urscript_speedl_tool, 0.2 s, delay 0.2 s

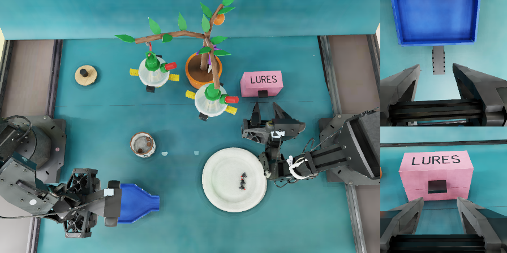R 221 744 264, 1 25 97, 100 2 -1, 44. L -236 723 -5, 16 99 -1, -1 -1 -100, 41. Camera 796, 0 97 26, 100 0 0

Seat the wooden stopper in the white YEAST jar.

speedl(in_tool([0.000, 0.000, 0.000, 0.00, 0.00, 0.00]), a=5) # right
rq_move(82) # right
speedl(in_tool([0.000, 0.000, 0.000, 0.00, 0.00, 0.00]), a=5) # left
rq_move(88) # left
